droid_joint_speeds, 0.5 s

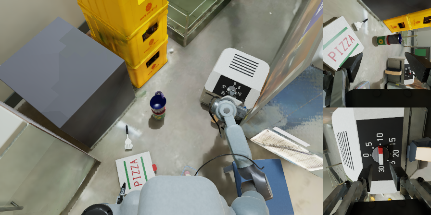R joints -43 66 11 95 104 46 66, 615 -333 321, 63 -32 -71, -63 33 -71, 34. L joints 153 -63 -23 -125 -95 -24 29, 107 226 310, 88 -6 -47, 45 -23 86, 79. Camera 74 31 1449, 37 2 -93, 2 -100 -1

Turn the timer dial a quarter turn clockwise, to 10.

[-0.14, 0.12, 0.12, 0.21, -0.28, -0.07, 0.20, 0.00, 0.00, 0.00, 0.00, 0.00, 0.00, 0.00, 0.00, 0.21]
